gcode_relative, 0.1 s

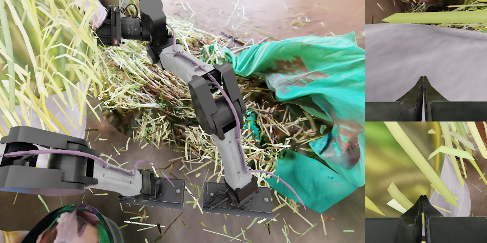R 346 323 468, -10 98 18, 73 19 -66, 0. L 55 590 399, 79 53 -32, 52 -28 81, 0. Camera -85 2 842, 45 8 -89, 10 -99 -4

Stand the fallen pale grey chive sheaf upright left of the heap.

T1 G91 G1 X-2.5 Y4.8 Z6.1 A0.5 B-0.4 C-1.3 S0.0
T2 G91 G1 X-1.9 Y3.5 Z-1.0 A-0.8 B-0.7 C0.2 S0.0
